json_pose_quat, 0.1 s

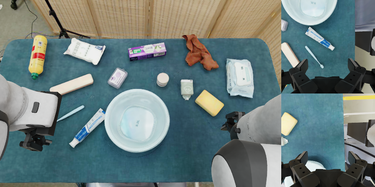R 323 -243 305, -4 0 -100, -100 -1 4, 85. L 334 254 320, 1 -2 -100, -100 -3 -1, 85. Camera 244 -9 852, 37 3 -93, 9 -100 0
{"right": {"position": [0.323, -0.243, 0.305], "rotation": [0.014, 0.710, -0.704, -0.012], "gripper": 0.085}, "left": {"position": [0.334, 0.254, 0.320], "rotation": [0.004, 0.716, -0.698, 0.013], "gripper": 0.085}}

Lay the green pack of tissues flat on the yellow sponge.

{"right": {"position": [0.334, -0.242, 0.299], "rotation": [0.013, 0.689, -0.724, -0.012]}}
